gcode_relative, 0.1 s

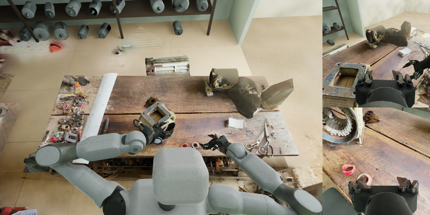R 416 -276 68, 55 39 -74, 63 -78 6, 89. L 392 -32 332, 58 -58 -57, -71 -71 -1, 62. Camera -96 3 1285, 55 1 -84, -3 -100 -3

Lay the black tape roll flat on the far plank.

T1 G91 G1 X-7.1 Y10.8 Z-6.7 A0.2 B0.9 C0.0 S89.4
T2 G91 G1 X0.0 Y0.0 Z0.0 A0.0 B0.0 C0.0 S62.1
